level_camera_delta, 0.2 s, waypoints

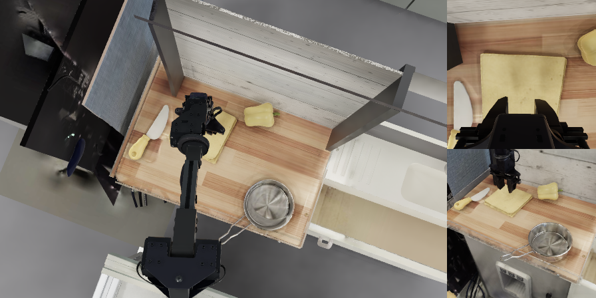R -43 952 173, 0 100 1, 92 1 -40, 31. Camera 1005, 0 99 13, 100 0 0

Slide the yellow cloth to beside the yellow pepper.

R500507498498500500499
